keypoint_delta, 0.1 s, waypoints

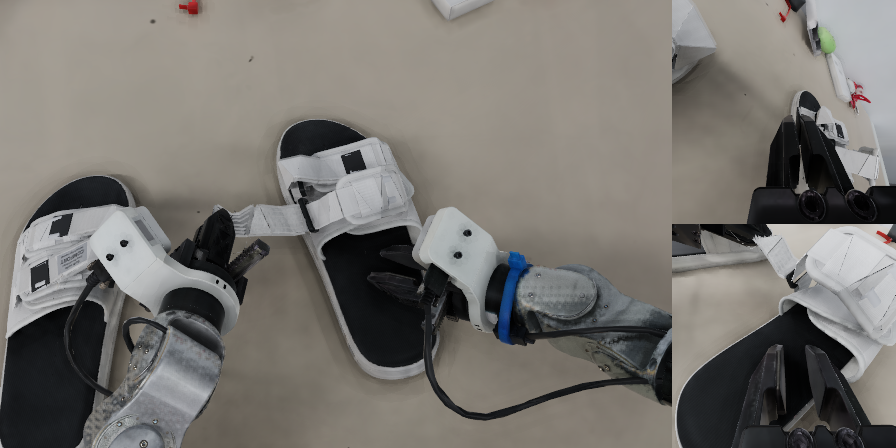R 45 628 270, -81 44 39, 42 -3 91, 19. L -100 589 299, 8 41 91, 67 -70 26, 2. Camera 661, 0 89 45, 100 0 0

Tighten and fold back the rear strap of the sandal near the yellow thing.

R510513493513521501511523493 L488497498490506498497500499
